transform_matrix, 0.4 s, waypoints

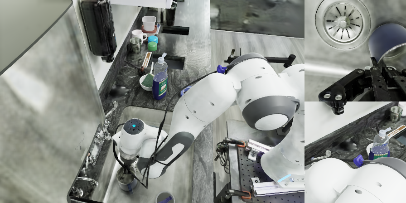R 668 108 85, 16 2 -99, -17 99 0, 6. Camera 474 472 992, 13 -65 -74, -98 -19 0
matrix: -0.973 -0.167 0.160 0.668 -0.165 0.986 0.025 0.108 -0.162 -0.003 -0.987 0.085; gripper: 0.006

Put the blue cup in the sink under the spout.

matrix: -0.974 -0.155 0.165 0.671 -0.153 0.988 0.025 0.106 -0.167 -0.001 -0.986 0.083; gripper: 0.000
